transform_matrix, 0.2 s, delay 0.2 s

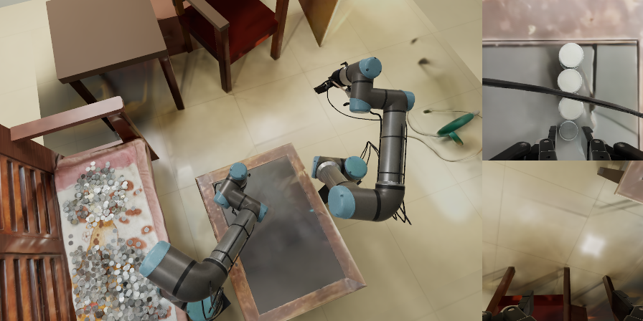R 373 -540 438, 50 -3 -86, 2 100 -3, 87. L 305 22 109, 0 0 -100, 94 -34 0, 32. Camera 6 259 1505, 28 -24 -93, -64 -76 0
right matrix: -0.865 0.019 0.502 0.373 0.003 0.999 -0.034 -0.540 -0.502 -0.028 -0.864 0.438; gripper: 0.087
left matrix: 0.341 0.940 0.003 0.305 0.940 -0.341 0.000 0.022 0.001 0.003 -1.000 0.109; gripper: 0.032

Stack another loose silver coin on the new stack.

left matrix: 0.342 0.940 0.004 0.305 0.940 -0.342 -0.004 0.022 -0.002 0.006 -1.000 0.164
